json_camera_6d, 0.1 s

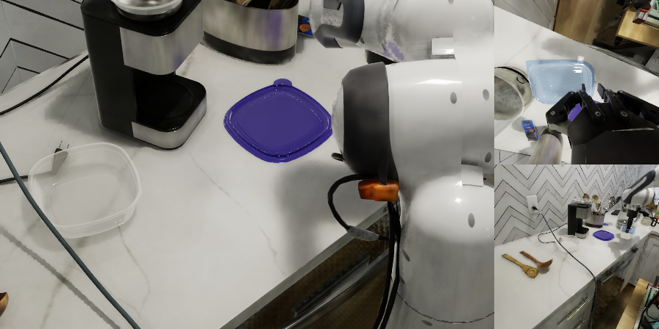R 220 -81 1406, 1 69 73, -45 65 -61, 34. Camera 1053, 0 -68 -73
{"arm": {"position": [0.220, -0.081, 1.406], "rotation": [0.892, 0.323, -0.317, -0.452, 0.652, -0.608], "gripper": 0.034}}

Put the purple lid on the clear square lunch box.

{"arm": {"position": [0.220, -0.084, 1.406], "rotation": [0.892, 0.323, -0.315, -0.452, 0.652, -0.609], "gripper": 0.034}}
